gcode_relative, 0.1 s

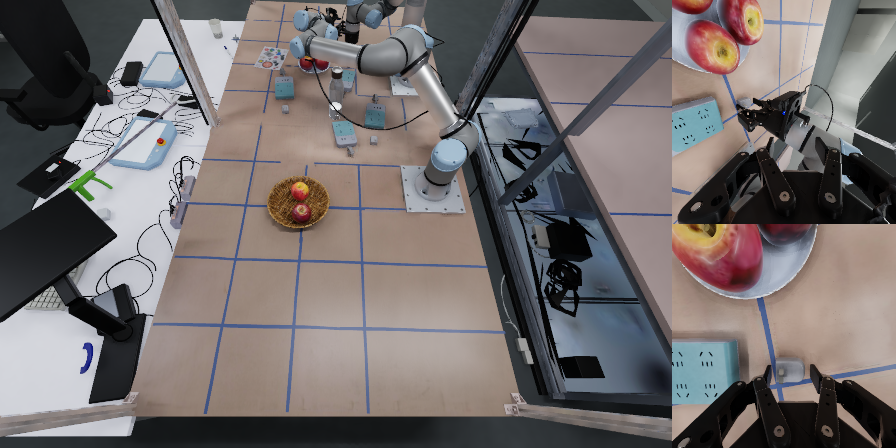R 345 -514 24, 0 0 -100, -18 -98 0, 62. L 415 -447 238, -54 -72 -43, 8 -55 83, 68. Camera 445 1128 1024, -3 -49 -87, -100 -1 4

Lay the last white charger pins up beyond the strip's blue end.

T1 G91 G1 X0.1 Y0.0 Z13.5 A0.0 B0.0 C0.0 S67.9
